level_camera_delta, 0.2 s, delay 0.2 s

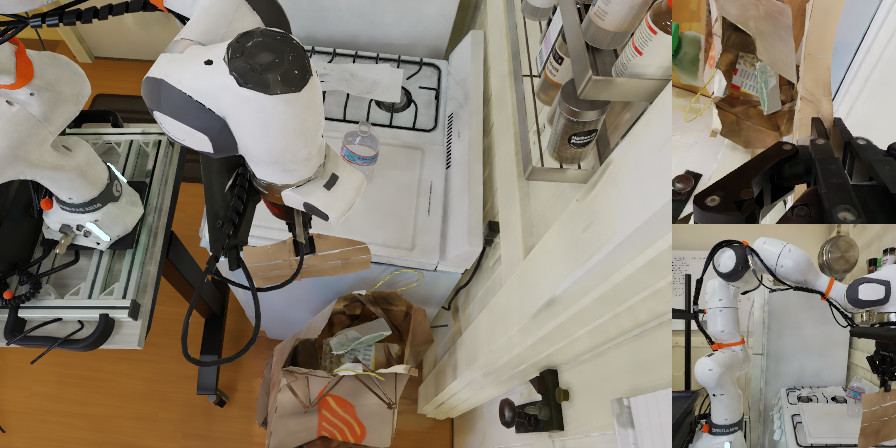R -52 620 299, 2 100 2, -20 -1 98, 9. Camera 909, 0 89 46, 100 0 0

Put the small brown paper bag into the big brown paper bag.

R600554434498478502492
